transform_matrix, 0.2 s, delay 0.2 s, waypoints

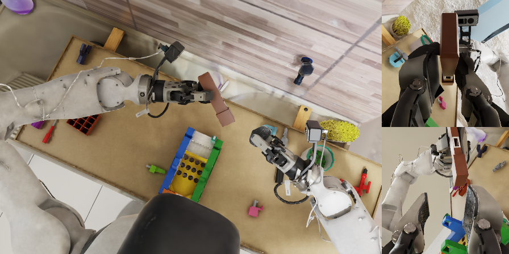R 401 -82 209, 25 96 15, 53 0 -85, 37. L 449 64 225, 32 -94 10, -56 -10 83, 13. Camera 189 1 1060, 19 8 -98, 40 -91 0
right matrix: 0.813 0.526 0.249 0.401 -0.291 -0.003 0.957 -0.082 0.504 -0.851 0.150 0.209; gripper: 0.037
left matrix: 0.769 -0.556 0.316 0.449 0.319 -0.095 -0.943 0.064 0.554 0.826 0.104 0.225; gripper: 0.013

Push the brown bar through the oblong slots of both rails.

right matrix: 0.807 0.536 0.246 0.401 -0.288 -0.007 0.958 -0.082 0.515 -0.844 0.149 0.209; gripper: 0.038
left matrix: 0.758 -0.531 0.378 0.443 0.430 -0.028 -0.902 0.047 0.490 0.847 0.207 0.233; gripper: 0.000
